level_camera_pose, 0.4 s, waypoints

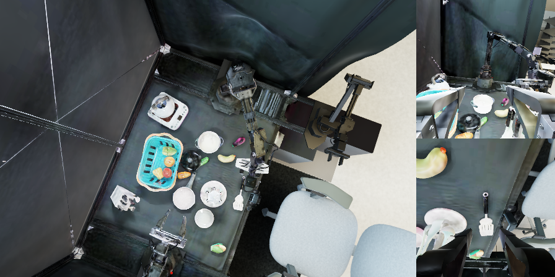R 190 1344 -11, -9 90 -43, 97 -1 -23, 40. L -134 1173 -179, 34 -6 94, 93 -11 -35, 61. Camera 1478, 0 99 12, 100 0 0
R548836247491590457597499477040 L466793205534494594593489465061

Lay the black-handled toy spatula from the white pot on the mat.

R548837247490590458597499477040
